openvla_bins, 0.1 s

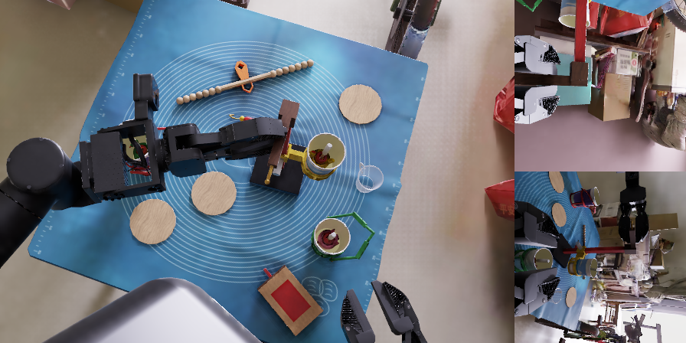R 167 188 725, -32 -83 45, 94 -32 9, 31. L 29 -53 687, 98 -18 5, 0 -28 -96, 16. Camera 941, 0 -28 -96

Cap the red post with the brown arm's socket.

128 128 128 128 128 128 93 128 128 130 128 128 128 0
